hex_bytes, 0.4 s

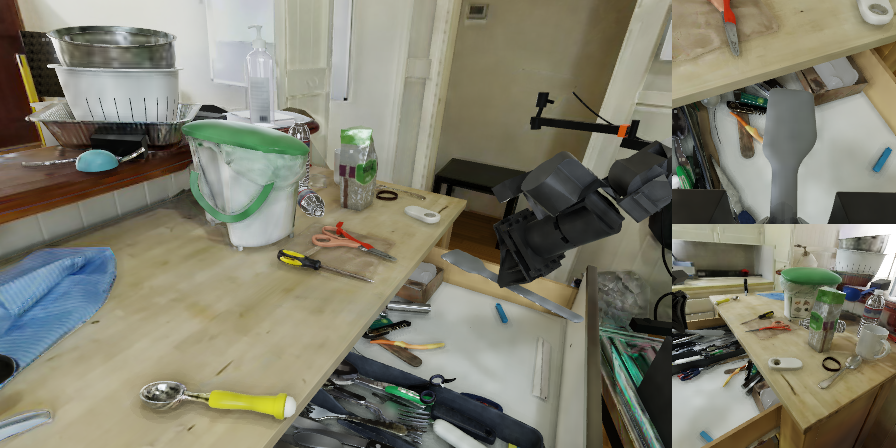R 305 360 536, -36 72 59, 81 -7 58, 19. Camera 412, 2 44 90, 100 -4 0

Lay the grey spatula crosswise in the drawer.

691964BC243B7C3AE2FFF
